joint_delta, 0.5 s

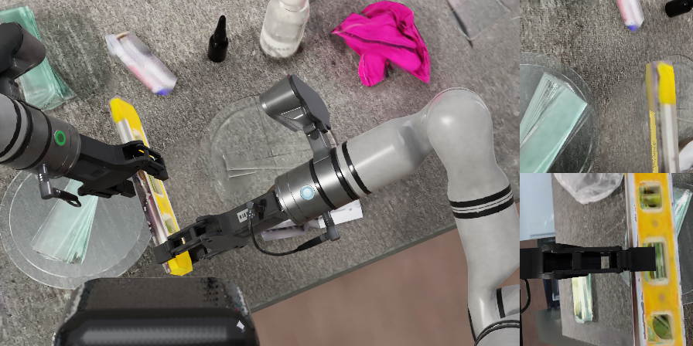R joints 29 99 -86 -95 -84 -100 205, 230 -29 139, -21 79 -58, 15 -56 -82, 42. L joints -49 -95 92 109 107 98 -259, 315 13 150, 14 -55 -82, 21 -79 57, 39. Camera 4 4 864, 40 -16 -90, -7 -99 15

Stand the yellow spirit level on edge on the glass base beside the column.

R500500500500500500500458 L502493507496509494504494
